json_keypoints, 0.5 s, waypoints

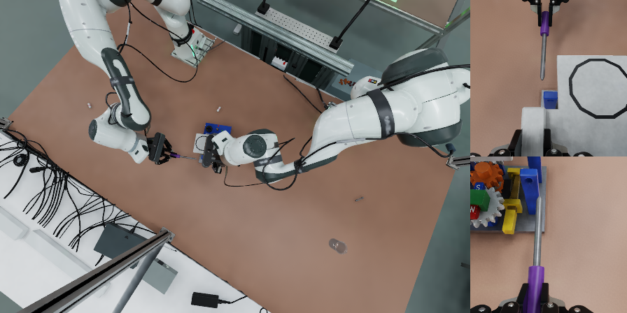R 606 -164 106, -18 46 -87, 93 36 0, 16. L 528 40 184, 20 -44 -88, -92 -40 -1, 24. Camera 594 201 971, -16 -10 -98, -51 86 -1
{"right": {"points": [628.1, -218.8, 210.0, 589.4, -170.2, 105.8, 622.8, -157.1, 105.7]}, "left": {"points": [504.3, 92.3, 288.8, 507.6, 30.7, 183.4, 548.4, 48.3, 183.8]}}

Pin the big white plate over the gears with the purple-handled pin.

{"right": {"points": [628.3, -218.8, 210.2, 596.8, -167.3, 106.0, 615.5, -160.0, 105.9]}, "left": {"points": [513.6, 69.5, 248.0, 526.1, 10.2, 143.9, 545.0, 17.6, 143.9]}}
